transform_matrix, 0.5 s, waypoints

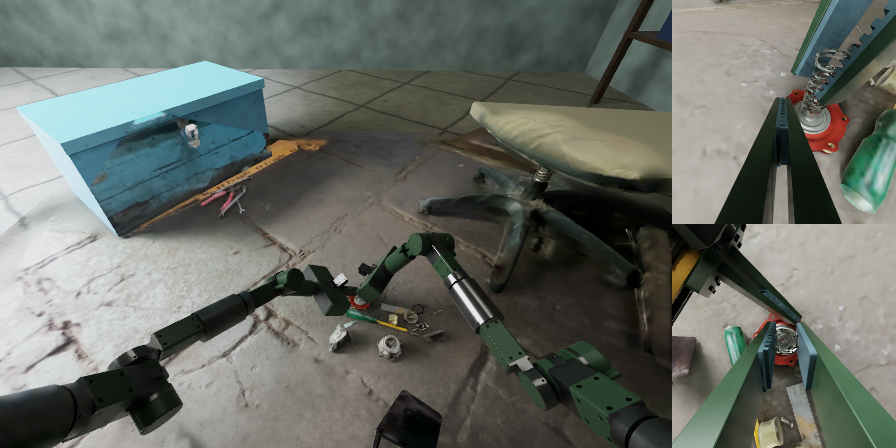R 716 -75 57, 24 38 -90, 85 -53 0, 18. L 733 -50 25, 38 -72 -58, -88 -47 0, 0. Base. Camera 136 1 818, 75 0 -66, 0 -100 0
right matrix: 0.476 0.846 0.239 0.716 0.758 -0.533 0.376 -0.075 0.446 0.002 -0.895 0.057; gripper: 0.018
left matrix: 0.274 -0.882 0.385 0.733 -0.515 -0.472 -0.716 -0.050 0.813 -0.002 -0.583 0.025; gripper: 0.000
base: 0.000 0.000 0.000

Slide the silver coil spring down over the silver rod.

right matrix: 0.476 0.846 0.239 0.716 0.758 -0.533 0.376 -0.074 0.446 0.002 -0.895 0.050; gripper: 0.005
left matrix: 0.280 -0.884 0.374 0.732 -0.530 -0.467 -0.708 -0.049 0.800 0.000 -0.600 0.022
